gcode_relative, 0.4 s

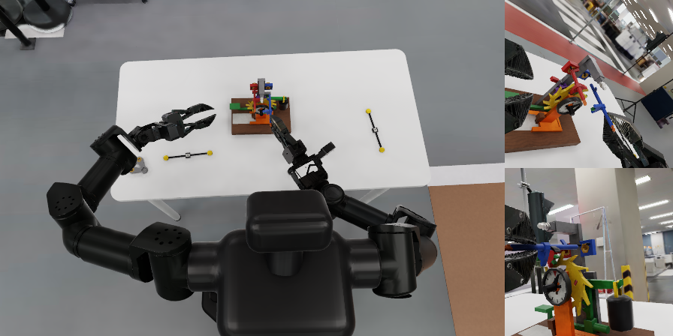R 493 -11 172, 86 50 5, -1 12 -99, 7. L 513 193 187, 46 -83 -31, -78 -21 -59, 17. Camera -24 57 1250, 30 0 -95, -2 -100 -1

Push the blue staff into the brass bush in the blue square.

T1 G91 G1 X11.6 Y2.8 Z-3.4 A-0.3 B0.0 C0.0 S0.0
T2 G91 G1 X0.0 Y0.0 Z0.0 A0.0 B0.0 C0.0 S18.5
